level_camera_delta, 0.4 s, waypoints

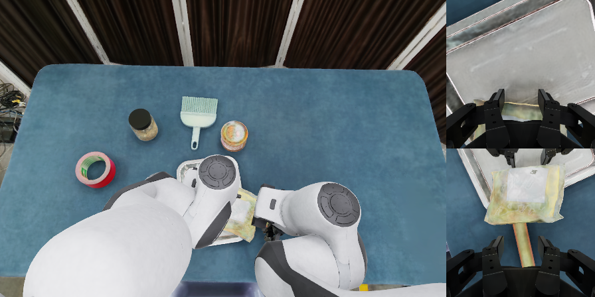R 128 760 94, -17 98 5, 28 0 96, 46. L -4 821 147, 1 100 0, 26 0 97, 46. Camera 849, 1 93 36, 100 -1 0

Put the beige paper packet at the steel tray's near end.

R500500500500500500500 L499505500498501500499
